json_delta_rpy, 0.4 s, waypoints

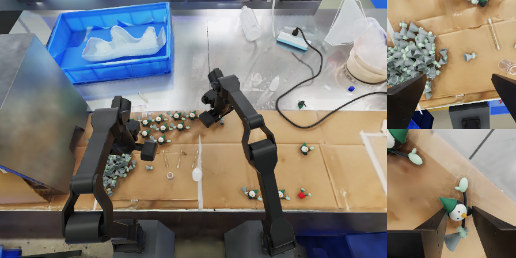R 482 -74 26, 9 3 -100, 63 -78 3, 28. L 265 244 122, -1 0 -100, -18 -98 0, 86. Camera -21 24 833, 48 1 -87, 1 -100 -1

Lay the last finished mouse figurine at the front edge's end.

{"right": {"position": {"x": -0.4, "y": 0.2, "z": 36.0}, "rotation": {"roll": 0.9, "pitch": -2.9, "yaw": 0.0}, "grip": 0.15}, "left": {"position": {"x": -0.6, "y": 0.5, "z": 0.0}, "rotation": {"roll": 0.1, "pitch": -0.3, "yaw": 0.1}}}
